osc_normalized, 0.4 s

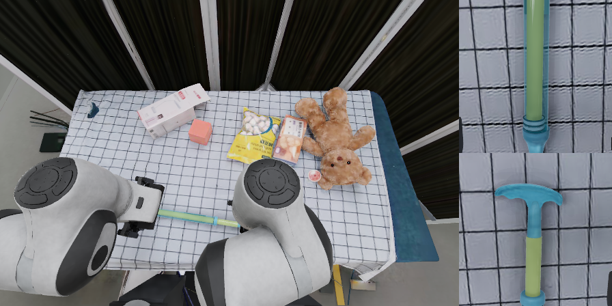R 312 -63 178, -8 1 -100, -99 10 8, 85. L 327 212 174, 0 0 -100, -99 10 0, 85. Camera 279 -13 742, 37 1 -93, 4 -100 1

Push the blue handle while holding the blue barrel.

done
